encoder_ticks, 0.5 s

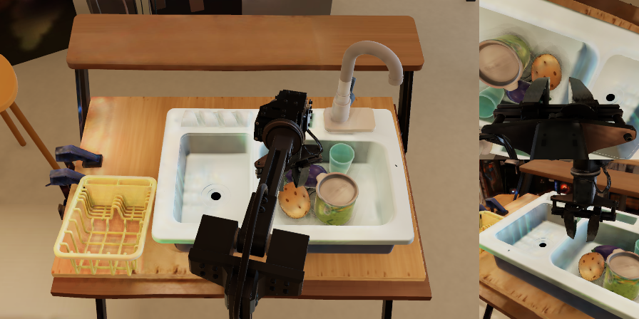R joints -15 -3 17 -1 74 -30, 275 -80 131, -1 -1 -100, -26 97 -1, 21. Camera -229 -3 847, 60 -1 -80, -3 -100 -1
1880,2014,2245,2032,2889,1706,21

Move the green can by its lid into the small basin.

1758,2070,2230,2042,2839,1582,20
